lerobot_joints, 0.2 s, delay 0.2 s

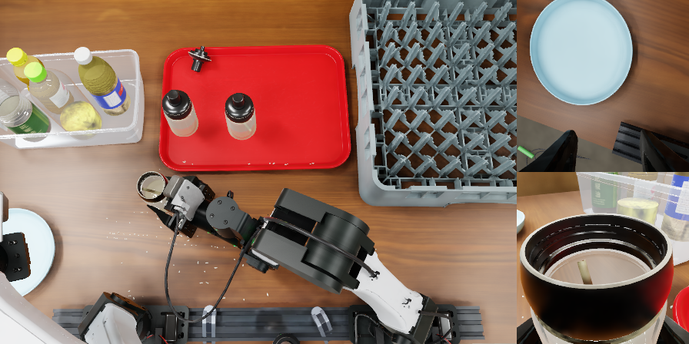R joints 61 132 48 74 -1 -1, 247 211 52, 45 87 -18, 89 -46 0, 62. L joints 59 57 60 -74 -1 44, 103 415 201, 17 27 -95, 25 -94 -23, 42. Camera 18 5 889, 31 1 -95, -1 -100 -2
{"right_j1.pos": 60.6, "right_j2.pos": 131.6, "right_j3.pos": 48.1, "right_j4.pos": 73.9, "right_j5.pos": -1.0, "right_j6.pos": -1.5, "right_grip.pos": 66, "left_j1.pos": 58.9, "left_j2.pos": 57.0, "left_j3.pos": 60.3, "left_j4.pos": -74.1, "left_j5.pos": -1.0, "left_j6.pos": 44.4, "left_grip.pos": 45}

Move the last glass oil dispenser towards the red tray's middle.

{"right_j1.pos": 60.8, "right_j2.pos": 133.3, "right_j3.pos": 47.8, "right_j4.pos": 76.0, "right_j5.pos": 0.2, "right_j6.pos": -1.2, "right_grip.pos": 22, "left_j1.pos": 58.9, "left_j2.pos": 57.0, "left_j3.pos": 60.3, "left_j4.pos": -74.1, "left_j5.pos": -1.0, "left_j6.pos": 44.4, "left_grip.pos": 45}
